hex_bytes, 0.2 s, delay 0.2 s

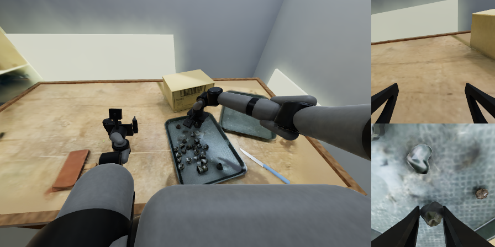R 67 524 488, 3 100 -2, -82 4 58, 30. L -296 419 437, -15 12 98, 98 15 13, 89. Base. Camera 550, 0 72 69, 100 0 0

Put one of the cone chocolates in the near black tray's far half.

8047F186280D800803DCA800800800800800800026800800800
